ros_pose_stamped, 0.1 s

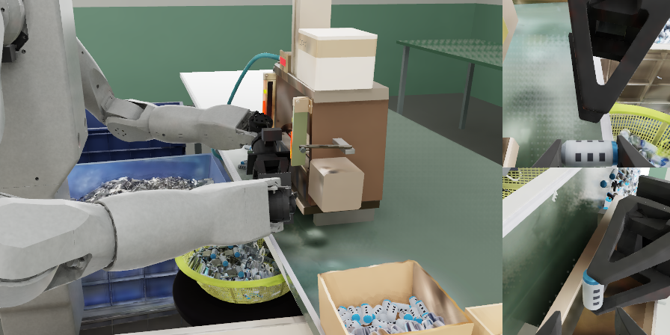R 543 -144 88, 26 90 -34, 1 35 94, 32. L 549 -105 85, -3 -91 -40, -100 3 0, 32. Camera 297 -1098 527, 18 92 -35, 98 -19 0
right_pose: {position: {x: 0.5431, y: -0.1439, z: 0.0881}, orientation: {x: 0.076, y: 0.816, z: 0.564, w: 0.104}}
right_gripper: {position: 0.0323}
left_pose: {position: {x: 0.5486, y: -0.1051, z: 0.0852}, orientation: {x: 0.582, y: -0.602, z: 0.379, w: 0.394}}
left_gripper: {position: 0.0324}

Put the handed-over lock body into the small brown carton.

right_pose: {position: {x: 0.5380, y: -0.1418, z: 0.0816}, orientation: {x: 0.076, y: 0.816, z: 0.565, w: 0.097}}
right_gripper: {position: 0.0329}
left_pose: {position: {x: 0.5455, y: -0.1077, z: 0.0824}, orientation: {x: 0.582, y: -0.601, z: 0.376, w: 0.398}}
left_gripper: {position: 0.0000}
